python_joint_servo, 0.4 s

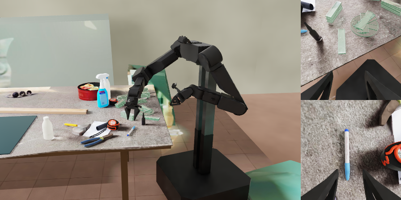R joints -56 6 79 -71 -57 -10 59, 496 100 79, 26 35 -90, 80 -60 0, 42. L joints -27 -19 -27 138 5 -9 -57, 188 58 133, 56 -50 -66, -67 -75 0, 53. Camera 927 1698 809, -31 -89 -34, -94 33 0
right.servo_j([-0.979, 0.110, 1.379, -1.231, -1.001, -0.170, 1.030])
right.gripper.move(0.042)
left.servo_j([-0.475, -0.325, -0.468, 2.415, 0.091, -0.163, -1.001])
left.gripper.move(0.053)

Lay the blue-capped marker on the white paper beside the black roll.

right.servo_j([-0.969, 0.092, 1.382, -1.213, -0.996, -0.177, 1.014])
right.gripper.move(0.041)
left.gripper.move(0.054)
